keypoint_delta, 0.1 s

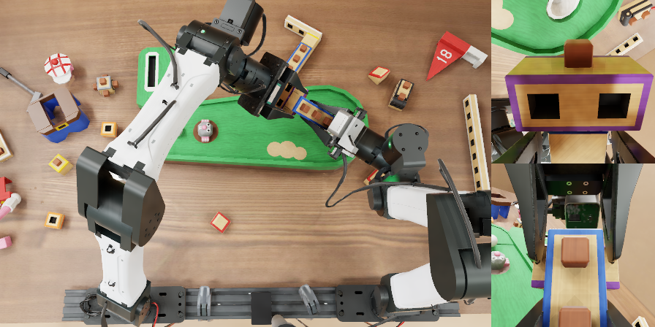R 117 731 318, -83 0 56, 51 -42 75, 31. L 84 700 323, 75 65 -13, 50 -43 75, 47. Camera 907, -1 96 28, 100 1 0

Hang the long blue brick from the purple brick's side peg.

R500500500506495510494505491 L501501502498503497502499503
